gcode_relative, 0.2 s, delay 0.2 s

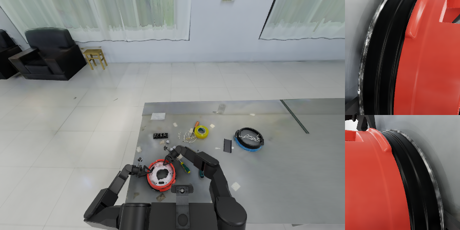R 427 114 42, -50 69 -53, 57 -21 -80, 75. L 345 245 47, 3 -88 -48, -9 -48 87, 77. Camera -91 21 1158, 69 3 -72, 2 -100 -2

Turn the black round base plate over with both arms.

T1 G91 G1 X1.4 Y0.4 Z5.8 A0.5 B0.3 C-0.4 S100.0
T2 G91 G1 X0.2 Y-1.4 Z6.5 A-0.5 B-0.3 C-0.3 S99.9
